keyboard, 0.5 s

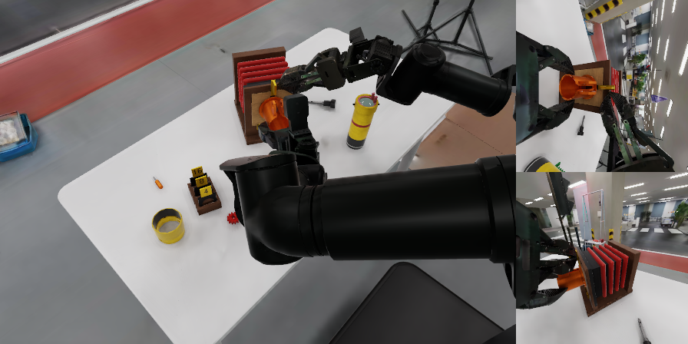R 60 590 776, -82 51 25, 49 86 -16, 0. L 51 681 733, -21 38 90, 97 -3 24, 62. Camera 789, 0 77 63, 100 0 0

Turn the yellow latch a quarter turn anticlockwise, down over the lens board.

R> d2 f2 w3 e1 L> a1 x42
